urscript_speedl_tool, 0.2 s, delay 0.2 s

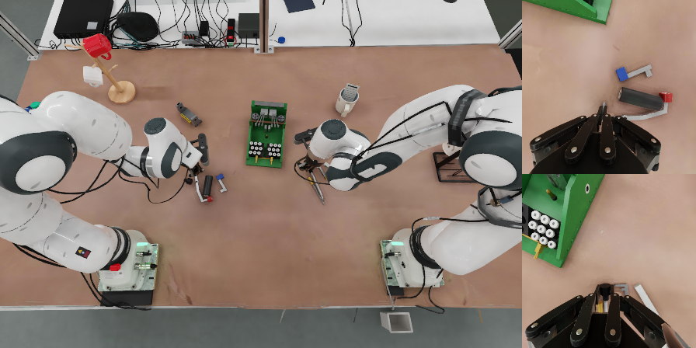R 192 1025 411, -3 100 8, 93 0 36, 24. L -269 1032 406, 15 99 -2, 17 -5 -98, 5. Camera 1054, -1 94 35, 100 1 0

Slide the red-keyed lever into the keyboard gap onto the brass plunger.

speedl(in_tool([0.183, 0.073, -0.011, -0.06, -0.03, 1.14]), a=5) # right
rq_move(255) # right
speedl(in_tool([0.008, 0.006, -0.079, 0.00, 0.00, 0.00]), a=5) # left
rq_move(254) # left
